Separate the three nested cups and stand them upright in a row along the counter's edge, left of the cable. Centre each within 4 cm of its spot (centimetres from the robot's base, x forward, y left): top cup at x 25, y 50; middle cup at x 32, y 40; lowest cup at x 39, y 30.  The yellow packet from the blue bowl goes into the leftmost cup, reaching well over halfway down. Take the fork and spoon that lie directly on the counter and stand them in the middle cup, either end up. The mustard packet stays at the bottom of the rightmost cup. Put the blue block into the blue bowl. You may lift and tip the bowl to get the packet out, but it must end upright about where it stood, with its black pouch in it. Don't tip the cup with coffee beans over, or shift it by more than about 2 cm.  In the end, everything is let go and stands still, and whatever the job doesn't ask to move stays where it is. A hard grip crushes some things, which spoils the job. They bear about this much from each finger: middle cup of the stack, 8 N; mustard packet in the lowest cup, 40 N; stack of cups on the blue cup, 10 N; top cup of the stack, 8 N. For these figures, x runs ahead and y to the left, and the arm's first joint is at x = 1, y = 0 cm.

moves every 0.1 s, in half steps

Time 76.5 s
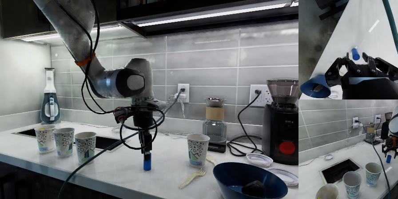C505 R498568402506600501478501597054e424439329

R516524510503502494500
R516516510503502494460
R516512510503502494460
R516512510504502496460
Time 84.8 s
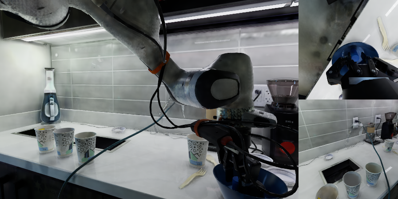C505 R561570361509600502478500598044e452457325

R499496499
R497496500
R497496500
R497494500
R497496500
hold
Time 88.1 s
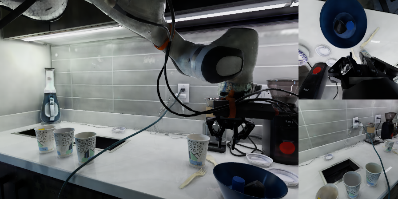C505 R564551386504596527403498523031e455459321

R533516549510444498500
R533518552510444498500
R535522553508444497500
R536538557508450497500
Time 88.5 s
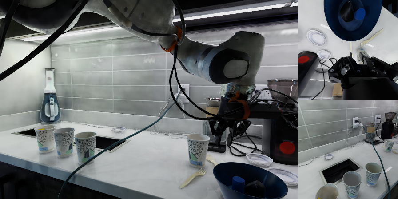C505 R565551393497595531400499495031e460466322

R536554560507454496500
R532574548503468497500
R526588536501480499500
R522586524499490499500
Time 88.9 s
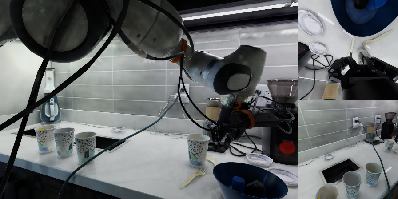C505 R566559400493594534402500480031e465475325

R519578515499494499500
R520562511
R521554510
R521538507497498494500
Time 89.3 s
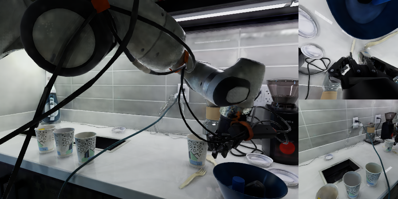C505 R565567402491594534402498479031e467479326

R523528505497498494500
R523522505497498494500
R523518503
R523520503
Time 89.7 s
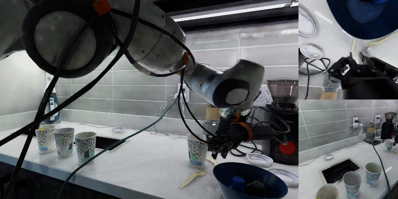C505 R566567402491594534402499479031e467480326

R521520501
R520518503
R517510503
R516502501
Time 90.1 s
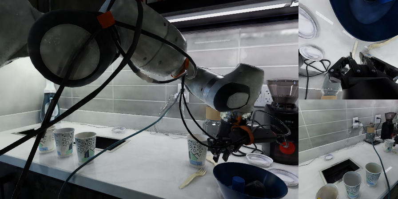C505 R567570403492594533402500478031e468483327

R510496498
R506494497
R500496497
R496498496
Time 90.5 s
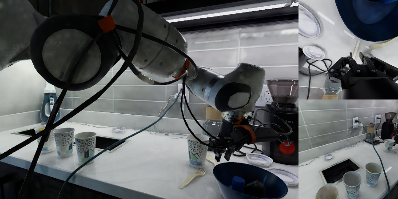C505 R569570403494594533402501478031e468484328

R494500497
R494500497
R494500497
R494500497
R494500497
R494500497
R493500499
R493500499
R494498497
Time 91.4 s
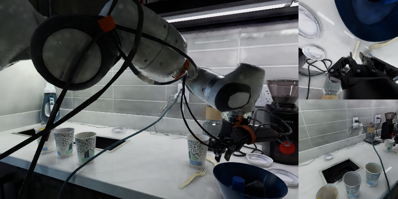C505 R569570402493594532402501478031e468484328

R496498499
R496498499
R496498499
R496504501
R496508504
R496512507500500503500
R497514506
R497518506
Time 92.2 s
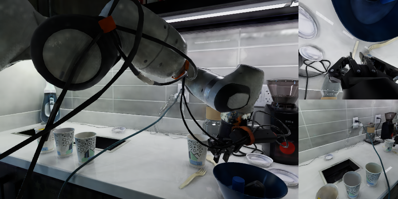C505 R567571403492594532403499477031e468484328

R501520504500502503500
R500524503
R500524503
R501522504500502503500
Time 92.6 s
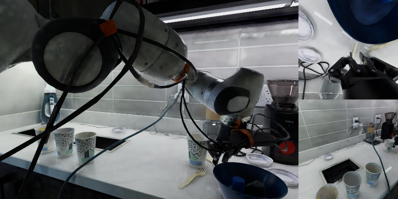C505 R566574402491594531403498477031e468485328

R501522504
R501524504
R503520506
R503520506501502501500
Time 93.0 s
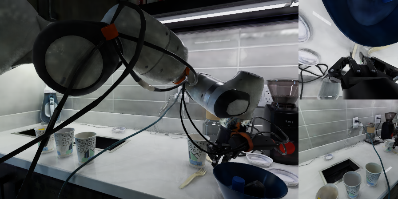C505 R566576402489594531403497477031e469486328

R501520504
R504520504
R506520506
R507520507
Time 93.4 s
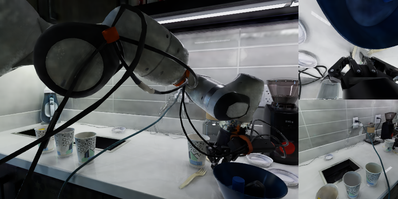C505 R565578402488594531403495477031e469487328

R507520507
R510520507
R510522507
R500500500500500500500
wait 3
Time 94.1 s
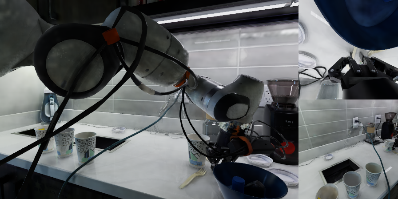C505 R565579401488594531403495477031e469487328

R500500500500500500469
R500500500500500500469
R500500500500500500472
R500500500500500500481
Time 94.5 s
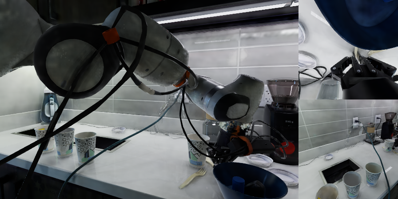C505 R565579401488594531403495477011e469487328

R500500500500500500490
R499498501500500500490
R501486501500502500490
R501474501
R506448500500512500490
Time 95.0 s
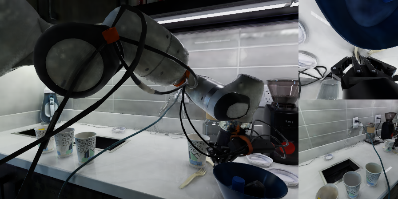C505 R565578401489595531403495478010e469486328

R511424497500522500490
R513400493499532501490
R511386489499538501490
R505380486499542501490
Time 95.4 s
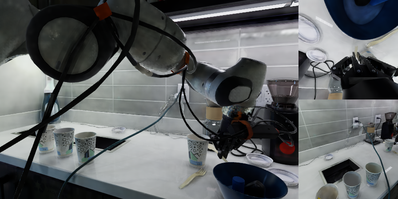C505 R569564401494594533401497491010e467480327

R501380484499542504490
R496386482499542504490
R493394482499540504490
R491430486497530503490
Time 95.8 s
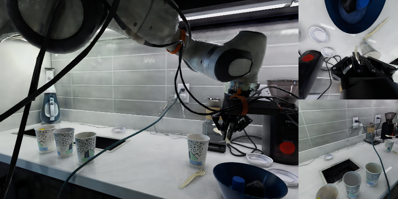C505 R570547399500594533400496509010e463471326

R489464492497520503490
R489490497499512504490
R490502499500508503490
R494504500500506503490
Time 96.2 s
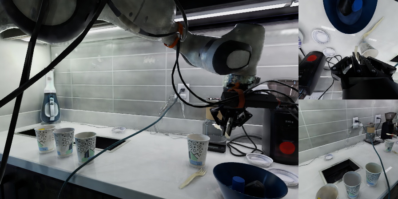C505 R569544398500595533401495513010e461468325

R496500501500506500490
R499496501
R500494503
R503494503
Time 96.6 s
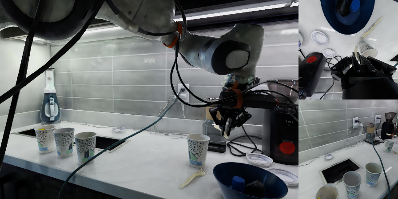C505 R568544398500595532401495515010e461467325

R503498503
R503502503
R503502503
hold
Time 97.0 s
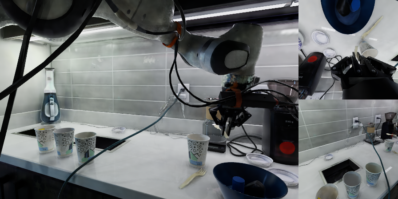C505 R569544398501595532401496516010e460466325

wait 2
R485482504
R468462508
R439438511497506506490
R414422514495512511490
